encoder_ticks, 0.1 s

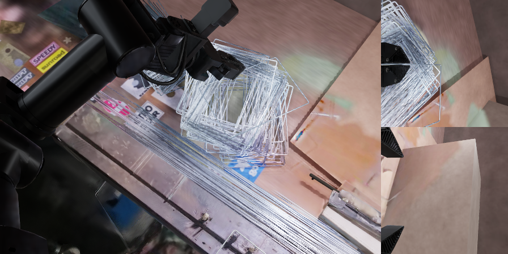R joints 1 -11 -31 -146 -3 67 45, 481 -337 222, 93 25 -28, 26 -96 0, 103. L joints -44 51 -19 -100 54 72 -9, 607 303 140, 64 -31 -71, -44 -90 0, 3. Camera 103 42 882, 39 30 -87, 62 -79 1
2055,1922,1697,386,2012,2807,2558,103,1552,2630,1831,906,2663,2863,1943,3

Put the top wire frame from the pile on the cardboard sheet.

2055,1922,1697,386,2012,2807,2558,103,1461,2584,1814,932,2664,2935,1959,0
